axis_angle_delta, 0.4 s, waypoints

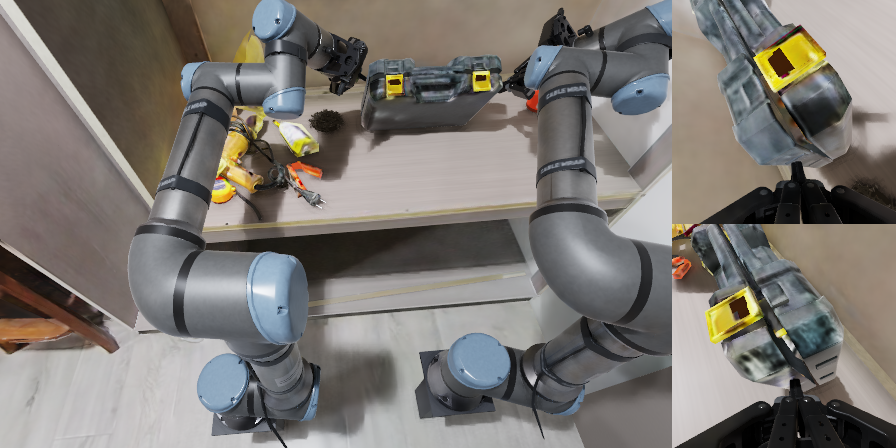R 556 -418 169, 45 56 -69, 87 -46 19, 0. L 605 -81 192, 45 -57 -69, -53 45 -72, 0. Camera -184 24 708, 57 -2 -82, -7 -100 -3

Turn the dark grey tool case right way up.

right position: -2.4 0.4 0.0; rotation: 0.04 0.70 0.71 0.7; gripper: 0.0
left position: -2.8 -0.5 0.0; rotation: -0.33 0.71 -0.63 1.5
